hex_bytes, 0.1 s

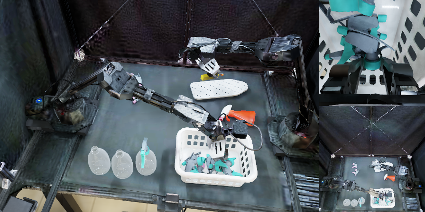R 243 764 865, 53 84 15, -40 9 91, 19. L 242 831 502, 50 86 -5, 9 1 100, 26. Camera 900, 0 75 66, 100 0 0

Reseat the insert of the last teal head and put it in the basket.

8908428E48357A488EFFF807804805800800800FFF
